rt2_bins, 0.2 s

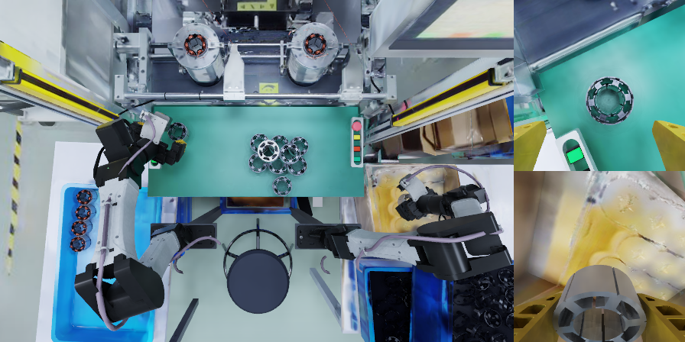R 103 -522 152, -3 3 -100, 55 -83 -4, 60. L 308 268 292, 52 -21 -83, -43 -90 -4, 93. Camera 169 -4 1078, 5 0 -100, 0 -100 0

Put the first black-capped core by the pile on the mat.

0 128 128 128 128 128 128 107 129 130 124 128 127 127 0
